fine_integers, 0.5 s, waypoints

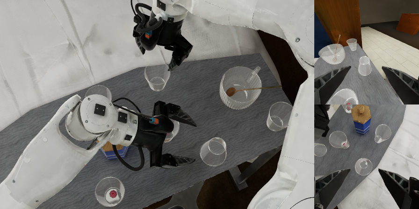R 464 -201 137, -12 23 -97, 87 50 1, 81. L 246 -180 111, -40 -75 -53, -88 48 0, 81. Camera 51 -10 967, 34 -15 -93, -41 -91 0
46434,-20052,13721,-14542,-25223,-1994,8122,24620,-18045,11073,11243,-18848,6222,8055

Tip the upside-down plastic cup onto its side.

46372,-20141,13618,-14537,-25213,-1986,8140,24008,-21359,10197,10837,-18753,6208,8140
